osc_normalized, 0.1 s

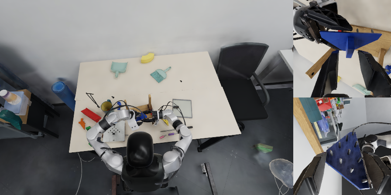R 307 5 139, -4 100 -1, -96 -4 26, 55. L 296 30 174, 30 -42 -85, -14 87 -48, 29. Camera -85 -32 1110, 48 0 -88, -3 -100 -2

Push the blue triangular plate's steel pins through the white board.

[0.000, 0.000, 0.000, 0.000, 0.000, 0.000, 0.65, 0.005, -0.006, -0.012, 0.004, 0.001, -0.006, 0.46]
